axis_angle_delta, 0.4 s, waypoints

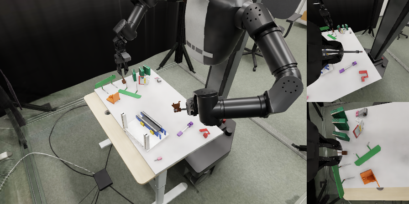R 308 -464 89, 0 1 -100, 100 -9 0, 21. L 212 126 176, -32 -54 -78, 29 73 -62, 10. Camera 788 645 964, -40 -59 -70, -83 56 0

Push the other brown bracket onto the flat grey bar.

right position: -0.1 -0.5 -0.8; rotation: -0.34 -0.20 -0.92 1.1; gripper: 2.2
left position: 0.0 0.0 0.0; gripper: 0.0
